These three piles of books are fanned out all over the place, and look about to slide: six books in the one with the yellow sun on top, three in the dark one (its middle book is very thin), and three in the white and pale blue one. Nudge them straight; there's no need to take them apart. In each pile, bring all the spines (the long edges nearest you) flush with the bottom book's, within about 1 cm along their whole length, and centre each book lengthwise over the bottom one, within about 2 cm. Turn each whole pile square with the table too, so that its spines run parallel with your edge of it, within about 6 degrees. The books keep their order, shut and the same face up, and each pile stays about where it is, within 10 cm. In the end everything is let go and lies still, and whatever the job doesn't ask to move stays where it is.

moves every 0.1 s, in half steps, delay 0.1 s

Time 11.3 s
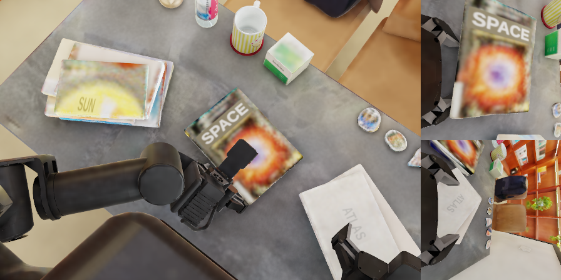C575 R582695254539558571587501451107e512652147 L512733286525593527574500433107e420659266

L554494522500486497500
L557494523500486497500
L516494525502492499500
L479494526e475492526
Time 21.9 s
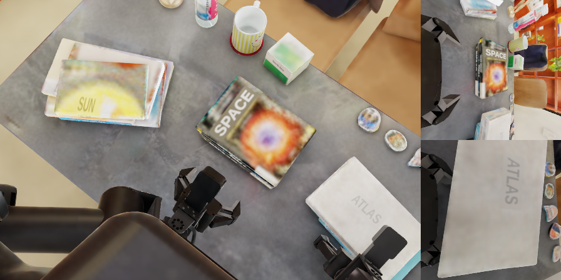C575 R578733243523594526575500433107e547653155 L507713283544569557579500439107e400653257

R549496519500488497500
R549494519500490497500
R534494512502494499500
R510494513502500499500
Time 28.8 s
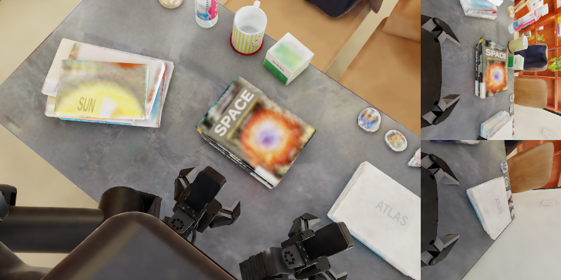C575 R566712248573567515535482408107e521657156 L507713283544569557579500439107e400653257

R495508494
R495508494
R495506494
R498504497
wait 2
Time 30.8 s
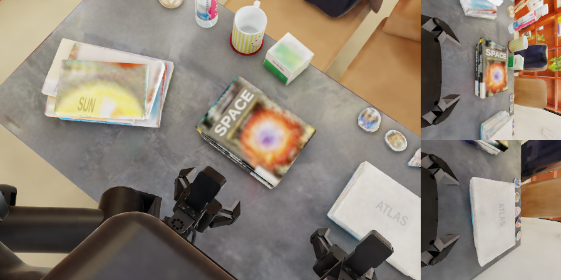C575 R577720247546580539572493431107e525655150 L507713283544569557579500439107e400653257

R511504464496488515500e506494488
R508500474498492511500e504496492
R506498481499496506500e502496493
R501498492e500498497
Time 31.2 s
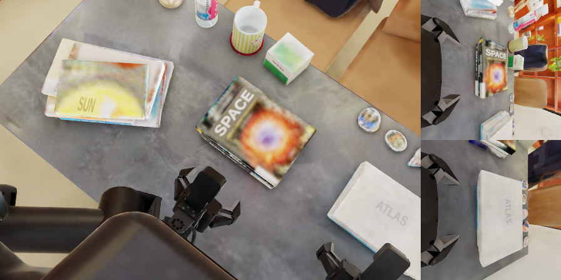C575 R578721241534584541578499437107e526654147 L507713283544569557579500439107e400653257

hold
hold
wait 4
R518504521497500502500
R536506545495500504500
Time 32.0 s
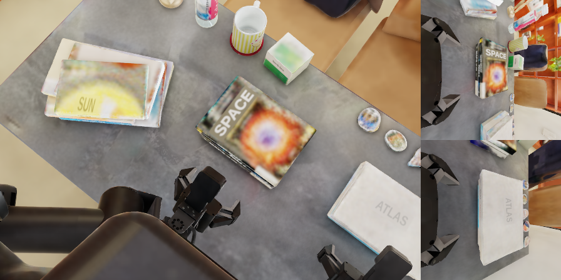C575 R578722240533585541578499438107e526654148 L507713283544569557579500439107e400653257

R542500556
R533498548500502503500
R519500533e535506531
R518496531e534502519
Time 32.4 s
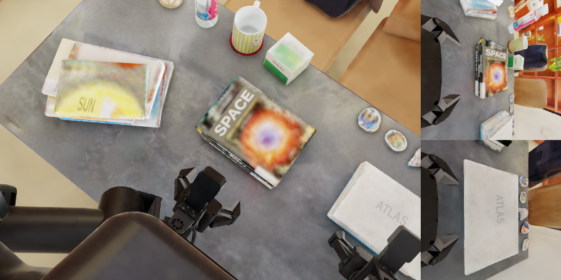C575 R585722249531587538578500437107e532657156 L507713283544569557579500439107e400653257

R499492498505500494500
R479484476512502489500
R458476457512508486500
R448470454514512485500
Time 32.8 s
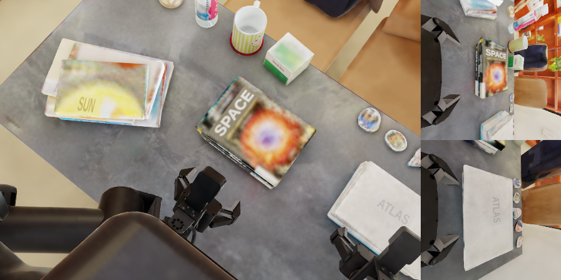C575 R584719248537583543577499436107e531656152 L507713283544569557579500439107e400653257

R443468460514512485500e438460424
R443474460512512486500e449456431
R465488476507506492500
R482502489
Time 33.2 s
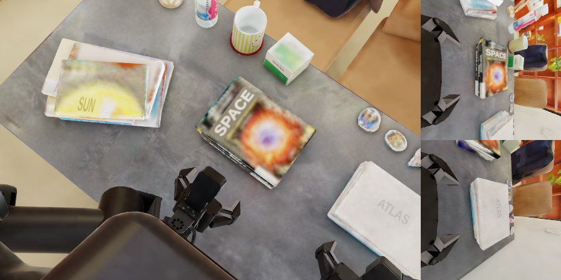C575 R575713240550573546571497429107e521649139 L507713283544569557579500439107e400653257

hold
hold
hold
L478492511500498500500
L458484521498494501500
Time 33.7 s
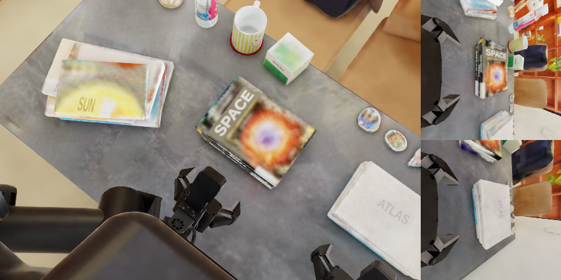C575 R575713240550573547570497429107e519648138 L507713283544569557579500439107e399653257

L441478531498490501500
L436474535498490501500
L432476536498490504500
L452482526500494503500e463472500
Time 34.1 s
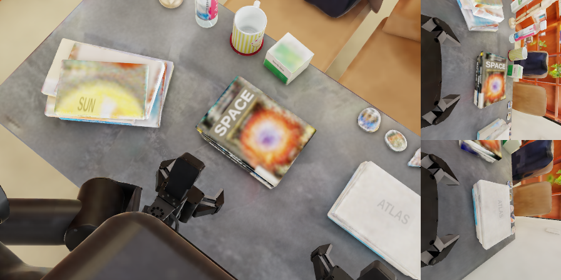C575 R575712240550573547571497429107e520648138 L496709288540571558583499444107e391648259

L452482523498494501500e463470497
L442478526497490502500
L433474535498490504500
L452482526500494503500
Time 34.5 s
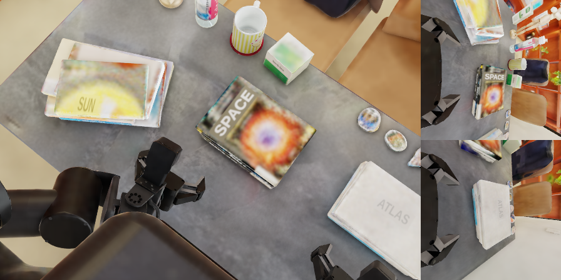C575 R575712240550573547570497429107e520648138 L484704294535573559586499450107e383640261

L449482525500494503500
L441478529498492501500
L433472535500490503500
L451482521498494504500e469458505
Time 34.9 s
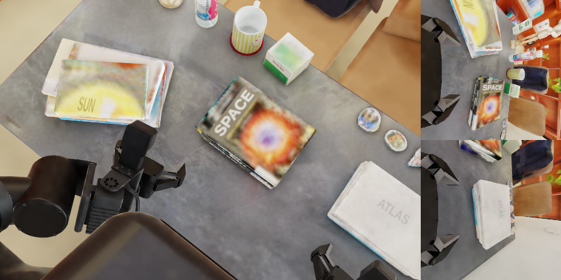C575 R575712240550573547570497429107e520648138 L475700299532573560589499454107e377632264

L451482521497494502500e471454504
L443478527497490502500
L433474535500490503500
L451482521
